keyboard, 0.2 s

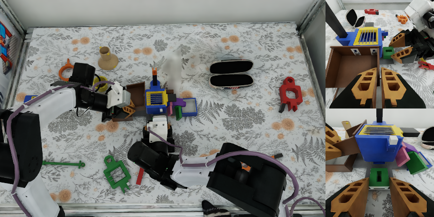R -26 809 302, -5 45 89, 100 0 6, 38. L -110 769 350, 84 54 3, 3 1 -100, 4. Camera 845, -1 91 42, 100 1 0

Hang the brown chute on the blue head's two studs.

R> x12 L> f2 s1 q1 l1 x4
